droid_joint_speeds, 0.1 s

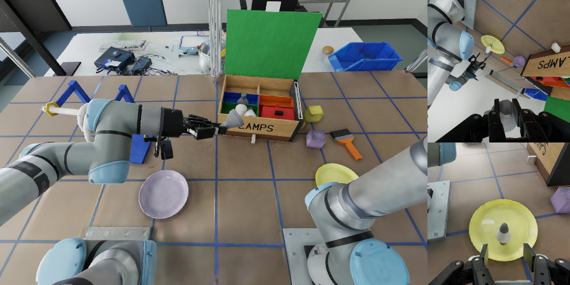R joints 13 -84 122 -88 -74 -161, 264 -575 102, 13 66 -74, 98 -19 0, 58. L joints -90 -71 -140 -40 22 -142, 329 -10 326, 13 -93 -35, 83 29 -47, 23. Camera 1 -5 750, 55 3 -83, 1 -100 -2

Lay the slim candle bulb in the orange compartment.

[0.02, 0.01, 0.09, -0.11, 0.02, 0.02, 0.34, 0.00, 0.00, 0.00, 0.00, 0.00, 0.00, 1.00]
